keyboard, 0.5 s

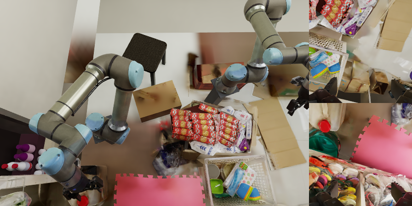R -276 914 -102, 19 88 -44, 94 -3 35, 87. L 723 928 278, 16 90 -41, 94 -1 35, 88. Camera 1337, 0 94 33, 100 0 0

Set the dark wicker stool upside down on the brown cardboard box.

L> a52 r13 s20 e9 j1
